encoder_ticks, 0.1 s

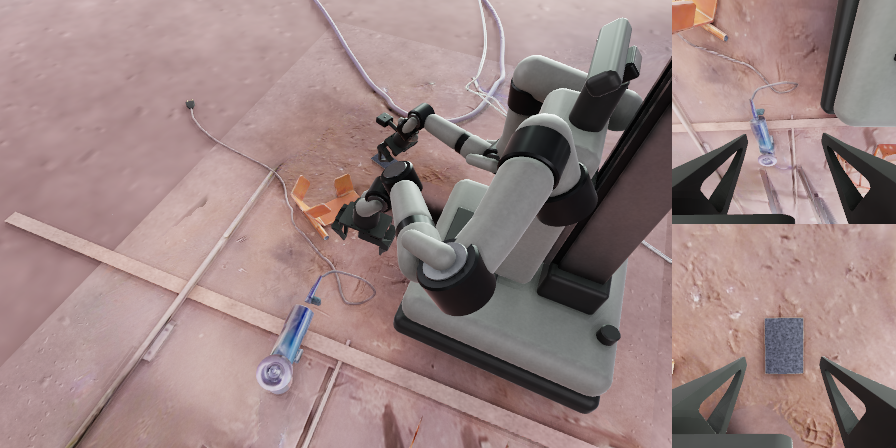R joints 6 6 21 -95 6 64 -1, 444 -371 53, 40 -15 -91, -37 -93 0, 89. L joints -55 73 -74 -141 -6 58 -57, 316 176 285, 3 0 -100, -100 1 -3, 89. Camera 100 756 1145, 27 -55 -79, -90 -44 0
2118,2119,2289,964,2116,2781,2034,89,1428,2873,1211,446,1979,2707,1402,89

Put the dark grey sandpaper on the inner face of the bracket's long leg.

2111,2119,2289,981,2114,2772,2033,79,1426,2867,1212,447,1979,2712,1399,89
